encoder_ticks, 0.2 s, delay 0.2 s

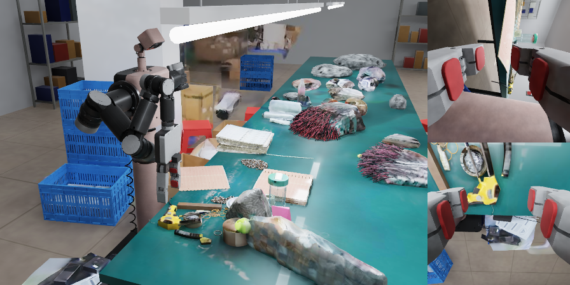R joints -34 74 -115 116 72 -148 -113, 333 -420 165, -2 1 -100, 2 -100 -1, 106. L joints -16 -102 87 -76 -139 77 87, 94 156 3, 86 -47 -21, 18 -11 98, 49. Camera 952 -1615 859, -32 88 -34, 94 34 0
1660,2885,735,3365,2864,367,766,106,1862,886,3033,1187,471,2924,3043,49

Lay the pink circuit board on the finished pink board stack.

1660,2888,731,3363,2861,368,767,106,1864,874,3043,1168,475,2904,3042,48
